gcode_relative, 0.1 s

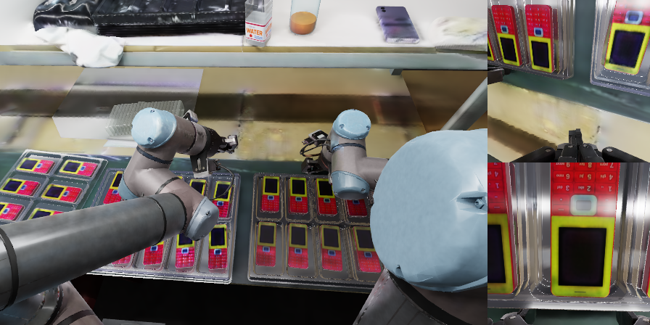R 531 -203 9, 17 0 -98, 0 100 0, 88. L 520 94 152, 47 -38 -80, 1 91 -42, 0. Camera 65 -3 754, 56 7 -83, 7 -100 -4

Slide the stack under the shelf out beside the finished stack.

T1 G91 G1 X2.0 Y0.2 Z1.0 A0.1 B-0.3 C0.0 S87.6
T2 G91 G1 X0.0 Y0.0 Z0.0 A0.0 B0.0 C0.0 S40.0
